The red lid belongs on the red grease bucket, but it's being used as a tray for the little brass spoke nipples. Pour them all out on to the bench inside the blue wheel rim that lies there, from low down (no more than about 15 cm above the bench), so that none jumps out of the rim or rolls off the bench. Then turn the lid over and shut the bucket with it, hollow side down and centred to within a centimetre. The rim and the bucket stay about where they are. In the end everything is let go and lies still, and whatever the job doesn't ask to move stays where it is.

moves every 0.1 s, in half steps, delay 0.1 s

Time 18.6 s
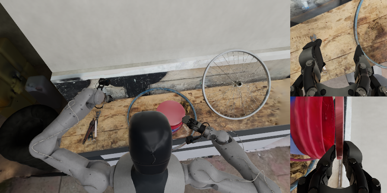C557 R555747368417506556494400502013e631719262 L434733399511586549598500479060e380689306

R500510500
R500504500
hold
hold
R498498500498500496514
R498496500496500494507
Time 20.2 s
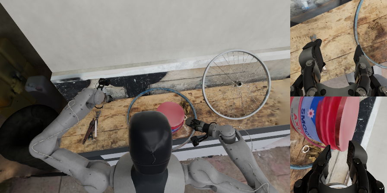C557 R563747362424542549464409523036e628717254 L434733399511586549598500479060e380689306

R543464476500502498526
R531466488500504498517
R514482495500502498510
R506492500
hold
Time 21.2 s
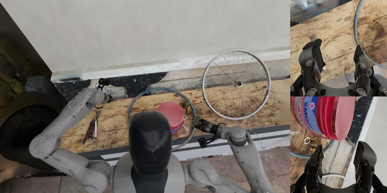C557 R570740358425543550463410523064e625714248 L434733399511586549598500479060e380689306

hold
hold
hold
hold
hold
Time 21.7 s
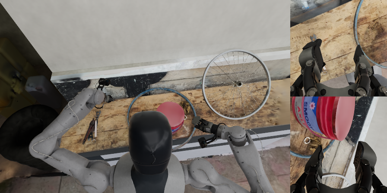C557 R570740358425543551463410523064e625714248 L434733399511586549598500479060e380689306

hold
hold
hold
hold
hold
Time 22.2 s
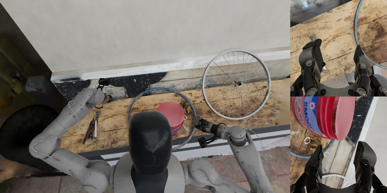C557 R570740358425543550463410523064e625714248 L434733399511586549598500479060e380689306

done
